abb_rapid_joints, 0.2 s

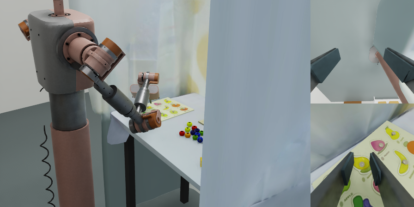R joints 132 -98 -135 -74 26 64 -2, 483 107 45, 45 54 -71, 77 -64 0, 28. L joints -114 -86 102 -109 -12 133 -20, 446 414 90, -3 0 -100, 3 -100 0, 78. Camera -524 -1581 860, 49 78 -39, 85 -53 0
T_ROB_R: MoveAbsJ [131.7,-97.8,-134.6,-74.4,26.0,64.3,-2.1], vmax, fine, tool0;
T_ROB_R: g_MoveTo 28.3;
T_ROB_L: MoveAbsJ [-113.7,-85.8,102.3,-109.1,-12.2,132.5,-19.6], vmax, fine, tool0;
T_ROB_L: g_MoveTo 78.0;

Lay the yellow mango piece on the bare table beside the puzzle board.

T_ROB_R: MoveAbsJ [131.2,-97.4,-135.0,-73.6,26.3,62.4,-2.3], vmax, fine, tool0;
T_ROB_R: g_MoveTo 28.5;
